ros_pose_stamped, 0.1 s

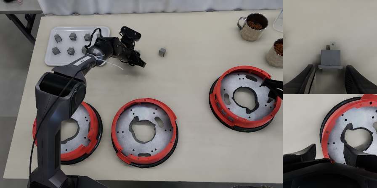R 284 -362 128, 0 1 -100, 47 88 1, 54. L 505 119 17, 37 -24 -90, -54 -84 0, 36. Camera 0 1 853, 38 8 -92, 6 -100 -7
right_pose: {position: {x: 0.2837, y: -0.3621, z: 0.1279}, orientation: {x: -0.242, y: -0.970, z: -0.005, w: 0.003}}
right_gripper: {position: 0.0542}
left_pose: {position: {x: 0.5055, y: 0.1188, z: 0.0174}, orientation: {x: 0.935, y: -0.274, z: 0.219, w: 0.063}}
left_gripper: {position: 0.0365}

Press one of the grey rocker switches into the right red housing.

right_pose: {position: {x: 0.2850, y: -0.3704, z: 0.1206}, orientation: {x: -0.317, y: -0.948, z: 0.001, w: 0.009}}
right_gripper: {position: 0.0547}
left_pose: {position: {x: 0.5056, y: 0.1188, z: 0.0176}, orientation: {x: 0.935, y: -0.274, z: 0.219, w: 0.063}}
left_gripper: {position: 0.0358}
